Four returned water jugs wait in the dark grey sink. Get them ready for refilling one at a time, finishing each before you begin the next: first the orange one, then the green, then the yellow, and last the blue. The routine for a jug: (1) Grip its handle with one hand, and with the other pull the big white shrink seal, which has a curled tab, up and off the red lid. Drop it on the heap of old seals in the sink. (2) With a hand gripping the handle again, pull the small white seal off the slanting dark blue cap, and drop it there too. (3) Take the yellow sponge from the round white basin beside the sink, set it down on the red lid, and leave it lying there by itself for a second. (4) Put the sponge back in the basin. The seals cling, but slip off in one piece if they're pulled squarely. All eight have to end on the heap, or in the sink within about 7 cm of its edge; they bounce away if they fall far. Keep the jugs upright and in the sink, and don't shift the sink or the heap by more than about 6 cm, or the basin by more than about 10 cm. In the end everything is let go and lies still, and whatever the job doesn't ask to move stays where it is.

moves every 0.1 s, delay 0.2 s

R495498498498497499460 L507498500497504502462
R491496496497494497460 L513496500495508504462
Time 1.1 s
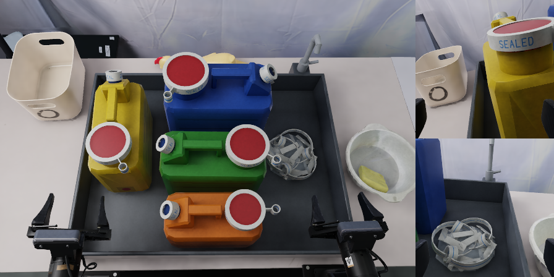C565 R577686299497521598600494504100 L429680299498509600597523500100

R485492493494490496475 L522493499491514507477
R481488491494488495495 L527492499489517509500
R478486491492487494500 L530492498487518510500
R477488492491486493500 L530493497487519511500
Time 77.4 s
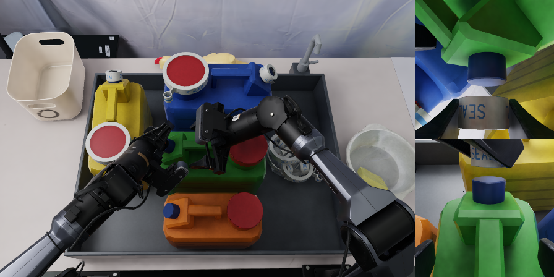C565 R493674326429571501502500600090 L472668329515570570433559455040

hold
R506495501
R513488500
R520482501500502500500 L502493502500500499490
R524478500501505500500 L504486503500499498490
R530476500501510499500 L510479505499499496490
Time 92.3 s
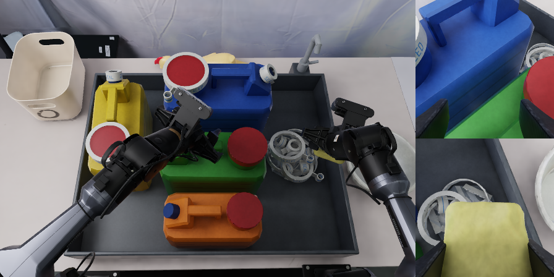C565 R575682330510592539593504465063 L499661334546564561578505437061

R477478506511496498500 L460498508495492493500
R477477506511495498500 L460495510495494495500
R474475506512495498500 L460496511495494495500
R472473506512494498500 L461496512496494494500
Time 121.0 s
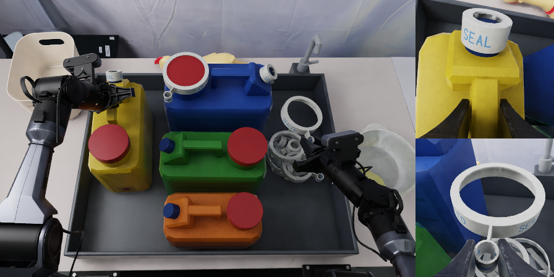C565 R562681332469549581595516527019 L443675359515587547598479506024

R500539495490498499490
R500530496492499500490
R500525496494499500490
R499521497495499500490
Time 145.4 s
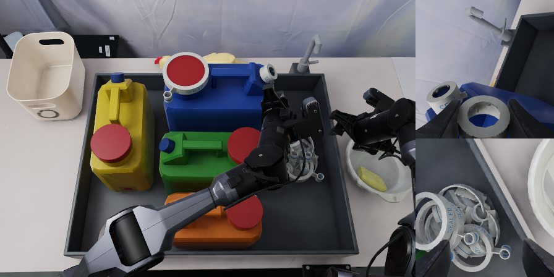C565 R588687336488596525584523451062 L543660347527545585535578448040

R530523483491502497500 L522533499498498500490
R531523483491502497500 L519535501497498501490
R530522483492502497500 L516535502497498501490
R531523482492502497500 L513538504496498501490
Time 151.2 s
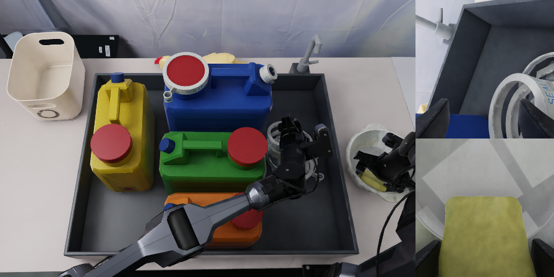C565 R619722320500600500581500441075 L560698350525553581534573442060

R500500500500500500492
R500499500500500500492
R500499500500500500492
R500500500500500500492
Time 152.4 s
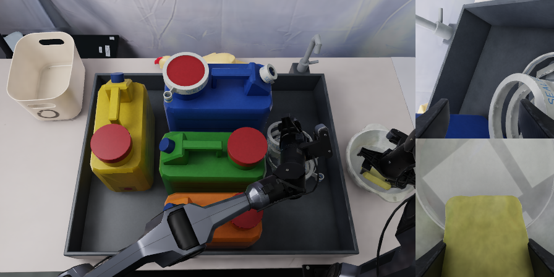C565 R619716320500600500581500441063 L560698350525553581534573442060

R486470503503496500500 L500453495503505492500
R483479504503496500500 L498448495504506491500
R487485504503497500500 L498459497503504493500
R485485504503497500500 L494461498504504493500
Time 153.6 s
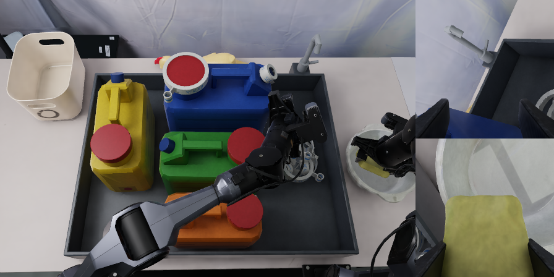C565 R607698323503600509587502451063 L551667349542542581542570442060

R472484503505494501500 L473480503501510495500
R466481504506493501500 L466481504501512496500
R474485503504495501500 L475483503501509496500
R474485502504495501500 L475483505503507496500
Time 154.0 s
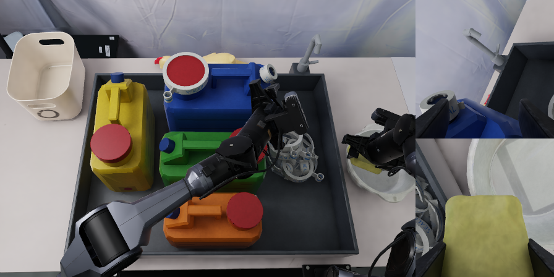C565 R601695324503599513590503456063 L543660350548539579542569440060

R472484502504495501500 L473484508504505495500
R468481504506494501500 L468483510506505495500
R475484503504495501500 L475484509505504495500
R472481504506494501500 L475488507505501498500
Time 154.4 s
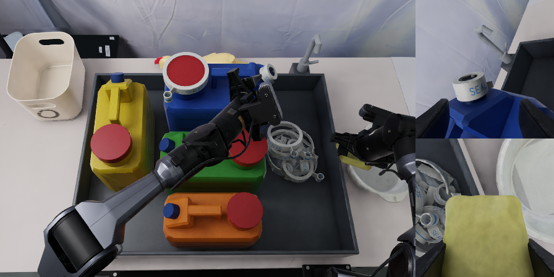C565 R592690326502598518593505464063 L531656354555536575539568439060

R467478505507493501500 L473492507504498501500
R462474506508491501500 L469494508504496502500
R462473506508491502500 L470496507504493504500
R463474505508491502500 L473497505504490505500
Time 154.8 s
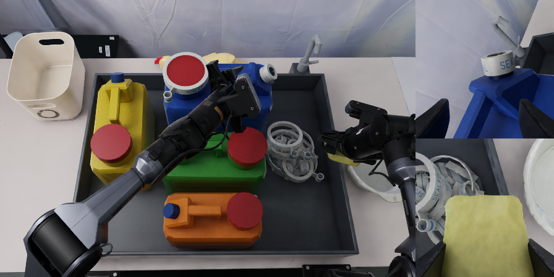C565 R583685327500597523596507471063 L521654358554533577541570441060

R464475504508492502500 L475492504506488504500
R465476504508492502500 L475488504507486502500
R464474504508492501500 L475477503511486498500
R462473504509491501500 L474468502513486495500
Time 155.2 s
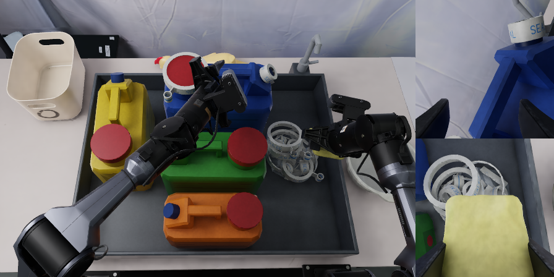C565 R571679329497595530598509482063 L511653361543532585543575450060

R460472505509491501500 L469471501511490493500
R460472505509490501500 L465477500507493493500
R460472505509490501500 L461484499503495493500
R471479503506493500500 L469490500501497495500
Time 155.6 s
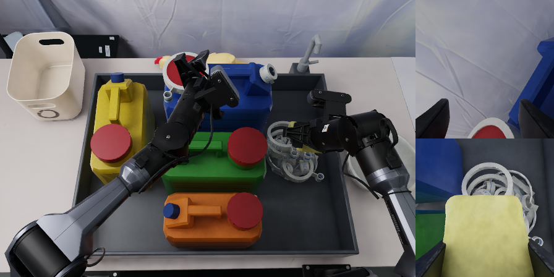C565 R558672330492593537599511493063 L503645362532520593552578465060

R470481504506493500500 L472494497499498495500
R467483505505492499500 L471497495497498495500
R461482506506491499500 L466498494495498494500
R469486504505493500500 L473499495495498494500
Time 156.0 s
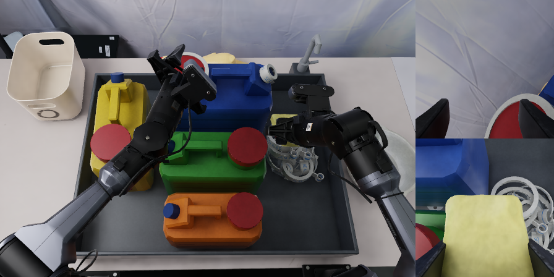C565 R549666331488590543599512502063 L492641363527517595558576470060

R469487504504493500500 L476496495496496494500
R465486505505492500500 L478494494497494494500
R459485506506491499500 L475491494497492493500
R468488504505493499500 L479493495498493495500
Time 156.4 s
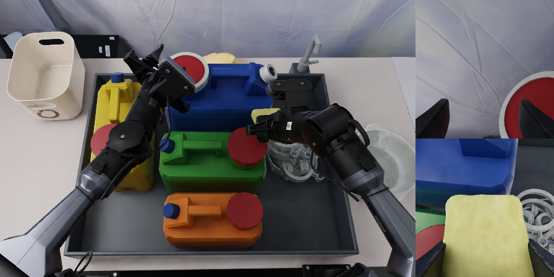C565 R536662333484587546598511514063 L481640363523520595565570470060

R468488504505494500500 L477494496497491495500
R464487504505493500500 L476493496497490494500
R459485505506492500500 L473490496496488493500
R467488503505493500500 L478490496497491494500
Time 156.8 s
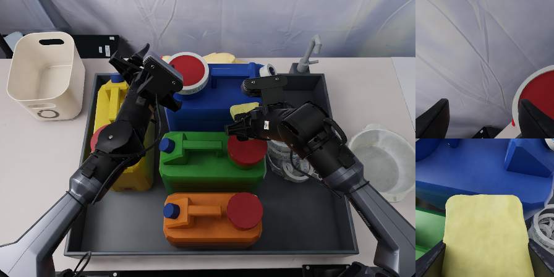C565 R524659334480585549597509523063 L474638362516522596571565473060

R468488502506493500500 L478490495497492494500
R465487502507492500500 L476491495496492493500
R460484504508492501500 L473491495495492492500
R467486503506493501500 L478492496496494493500
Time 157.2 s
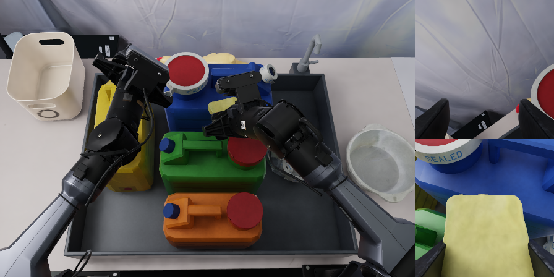C565 R513656335476582552595507532063 L467636361506525597578559479060

R466485503507493502500 L478493496496494492500
R462485501508492502500 L476492496496494492500
R457484502509491502500 L472491496496494491500
R465486501507492502500 L479492496497496493500
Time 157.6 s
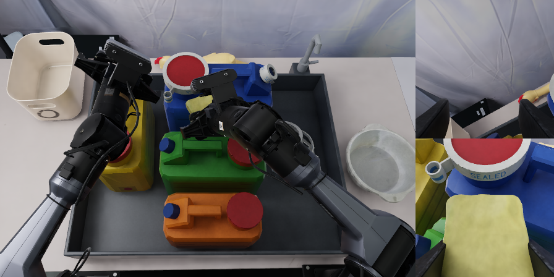C565 R501653335472579554592505540063 L459635360500531595585551483060

R464488500507492502500 L479492496496496492500
R461488499507491502500 L477492496496495491500
R456488499508490502500 L472491496495494490500
R464490498507492502500 L479492496496496493500
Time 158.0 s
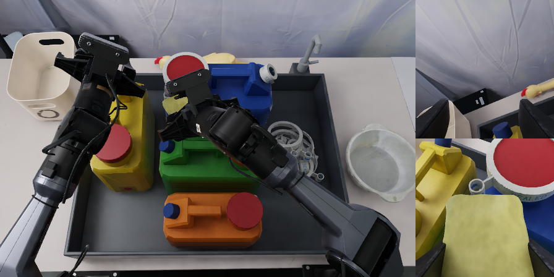C565 R491651335467576556588504547063 L451633360497535594589543487060

R464494497506492502500 L480493496496496493500
R461497496506491502500 L478494496496496492500
R457499496506490502500 L474494496495495491500
R466498496505492502500 L481495497496497493500
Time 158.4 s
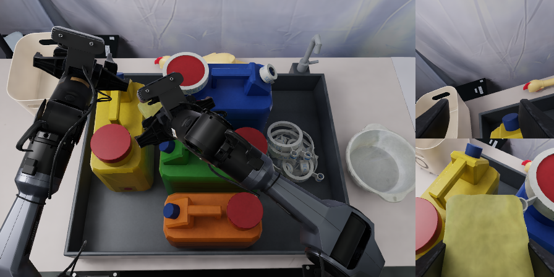C565 R477651334461573557583502555063 L442631359494541591594533491060

R466502495505492502500 L482496498496498493500
R463505494504492502500 L480498499495497492500
R459508494504491503500 L477499499494496491500
R468506495504493502500 L483501500495498493500
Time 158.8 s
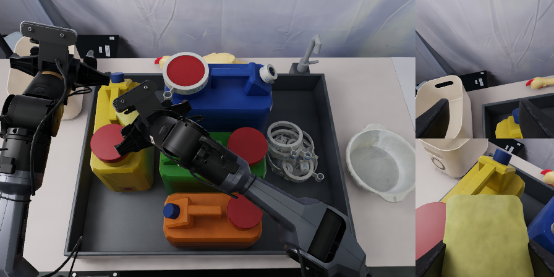C565 R466654332456571555578501562063 L434629358493546589597524496060

R469508494503493503500 L483502500495498493500
R470507494503493503500 L482501501495498493500
R470506494503493503500 L481501501495498493500
R473506494502494503500 L483501501496499494500
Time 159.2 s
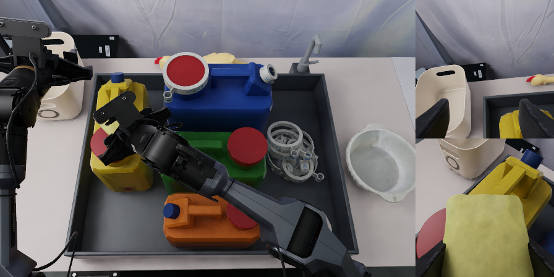C565 R456660330452570553574500567063 L426628357493551586599514499060

R477504494502494503500 L487502501497499495500
R485498496502496503500 L493502502498500496500
R489498497502497503500 L496502502
R491498498502497503500 L498502502
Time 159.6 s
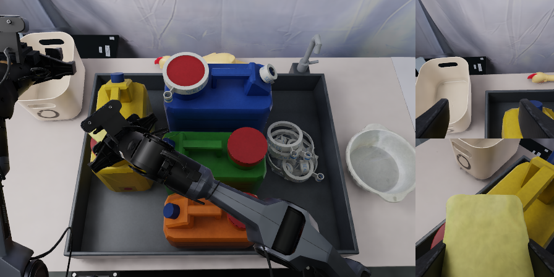C565 R449665329450570551571499571063 L420628356494555583600508502060

R492500498502498503500 L498502502499500499500
R493502497501498503500 L498502502
R493502497501498503500 L497502503
R494500498501498503500 L497502503499500498500
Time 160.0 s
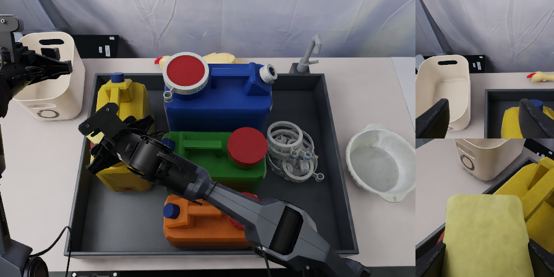C565 R447667329448569551569499572063 L419628356495556583600506502060

R494497498501498503500 L498501503
R496497497 L499501502
R497496497 L500502502
R498496497 L500502503
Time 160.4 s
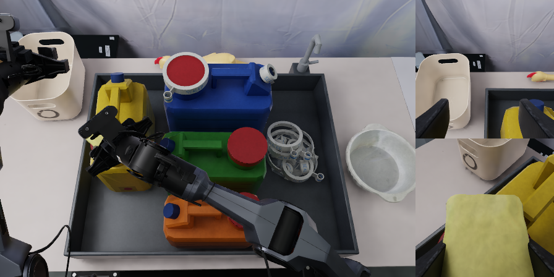C565 R445669329447568550568499573063 L418628356495557582600504503060

R498496497 L501502503
R498496497 L501502503
R498496497 L501501502
R498496497 L501501502
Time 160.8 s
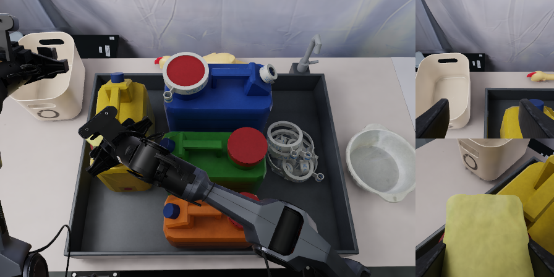C565 R445669329447568550568499573063 L418628356496557582600504502060

R498496498
R499496498
R499496499
R500497499
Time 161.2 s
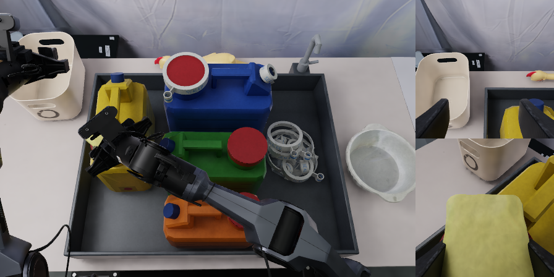C565 R445669329446568550568500573063 L418628357496557582600504502060

R500497500
R500497500
R500498500
R500498500
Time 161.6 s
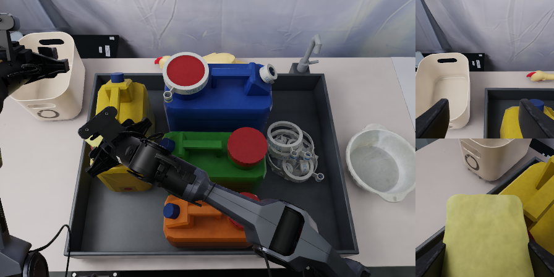C565 R445669328446568550568500573063 L418628357496557582600504502060

R500498501
hold
hold
R500499501501501500533
R500499501501501500533
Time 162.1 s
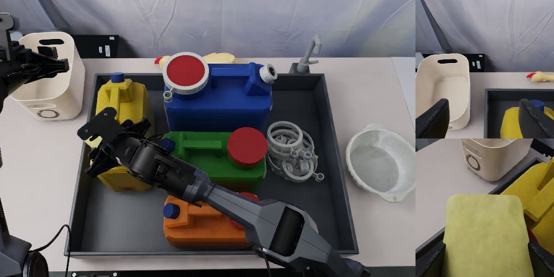C565 R445669328446568550568500574063 L418628357496557582600504502060

R500499501501500500521
hold
hold
hold
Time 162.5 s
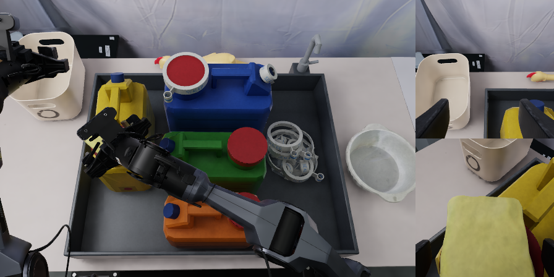C565 R445669328446567550568500574096 L418628357496557582600504502060

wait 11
R500501500500500500495
R500501500500500500495
R500501500499500500492
R500501500499500500492
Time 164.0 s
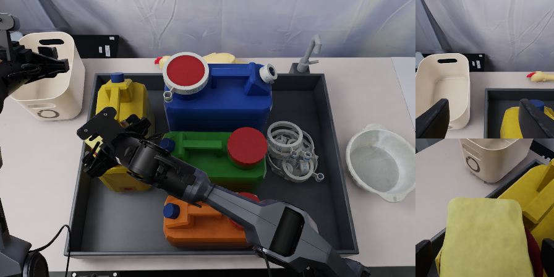C565 R445668328445567550568500574093 L418628357496557582600504502060

R501501500500500500492
R501501500499501500492
R500501500499501500492
R500500500500500500492
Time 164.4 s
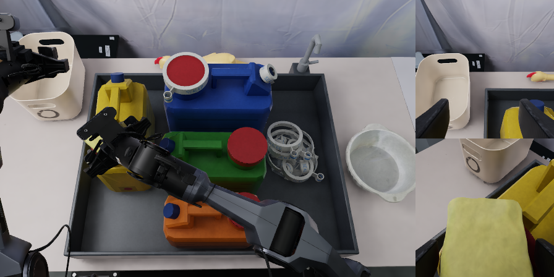C565 R445668328445567550568500574081 L418628357496557582600504502060

R500501500500500500492
R500502500500500499492
R500502500500500499492
R500502500500500499492
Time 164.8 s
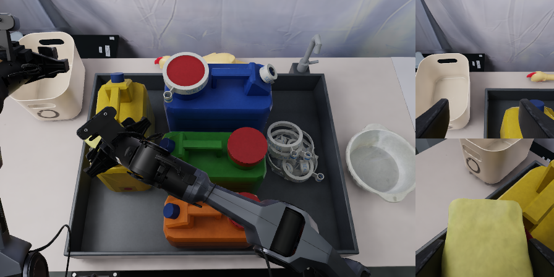C565 R445668328445567551568500574069 L418628357496557582600504502060

R501502500500500499492
R500501500500500500492
R500502500500500500495
R500501500500500500495
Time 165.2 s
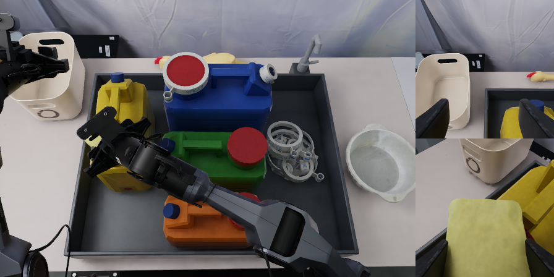C565 R445668328445567551568500574062 L418628357496557582600504502060

R501492500500500500506
R503484501
R514477507500502499500 L504501499499501500500
R524474512501503499500 L508503498499502500500
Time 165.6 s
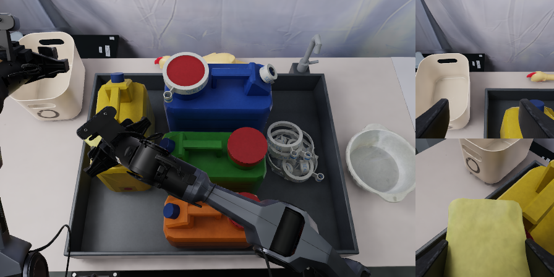C565 R445667328445567551568500573062 L418628357496557582600504502060

R528478515501504499500 L510504498498503500500
R532476518502504499500 L511504498498503500500
R535474518502504499500 L512502497499503500500
R536476517502504499500 L512503496498503500500
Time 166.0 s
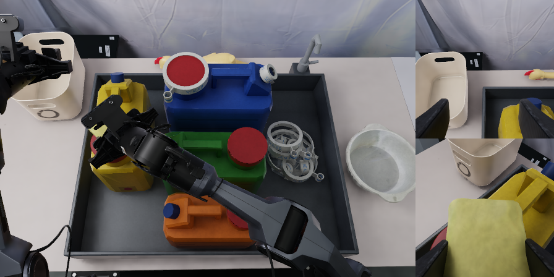C565 R450660331448567553570498571062 L420629357497558582600504501060

R538478518501505499500 L511503495498503500500
R539481518501505499500 L511502495498503501500
R538483517500505498500 L511503494498503501500
R540486517500506498500 L512503494498504501500
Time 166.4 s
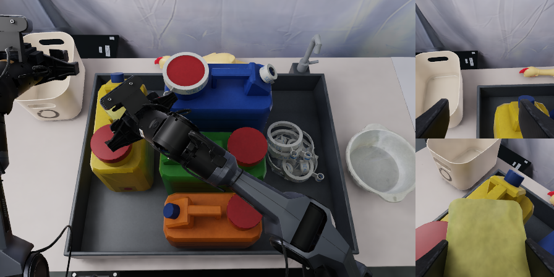C565 R461653338452566557574496567062 L423630357500559581600504498060

R541489517499506498500 L511503493498503501500
R540491517499506499500 L511501493499503501500
R541494517498507498500 L512501492499503501500
R542496517498507498500 L512500492499504501500
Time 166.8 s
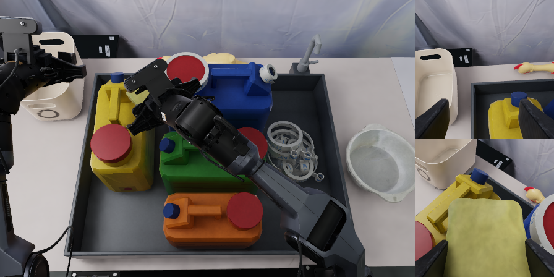C565 R474649344457567560578494562062 L426632357503560580600503494060

R541498516498507498500 L511499492499503501500
R542498516497507499500 L511499492499503501500
R543498515497507499500 L512500492499504501500
R542498514497507499500 L511500492499503501500
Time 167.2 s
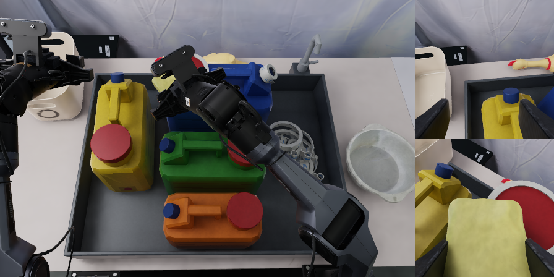C565 R487648350464569562583493555062 L430634357505561579600503491060

R542497514498507498500 L511500491498503501500
R543496514498507498500 L512500491498504501500
R542496513499507499500 L511500491499504501500
R543495512499508499500 L510500492499503501500
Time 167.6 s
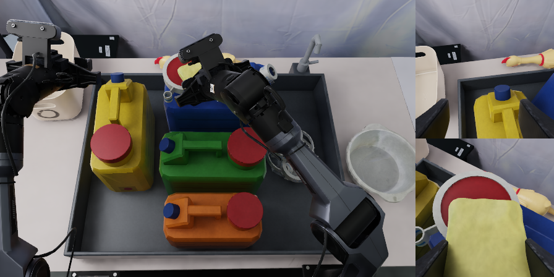C565 R500648356471572563587493548062 L434635356508563577599503487060

R543494511499508500500 L512500492499503501500
R541494511499508500500 L512499492499503501500
R543494510500509501500 L511500492499504501500
R544494509500510502500 L510500492499503501500
